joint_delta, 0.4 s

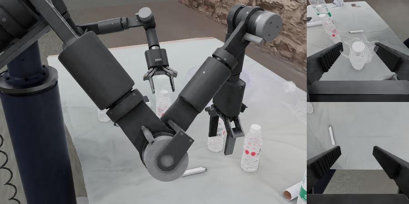R joints -57 63 88 -103 34 136 12, 451 -421 261, -3 0 -100, -1 -100 0, 74. L joints -114 -87 115 -81 -64 83 72, 490 71 175, -11 -81 -57, -99 15 -1, 74. Camera 41 -1032 784, 30 82 -48, 94 -35 0

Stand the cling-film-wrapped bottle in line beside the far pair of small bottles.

L501499501501501498501497
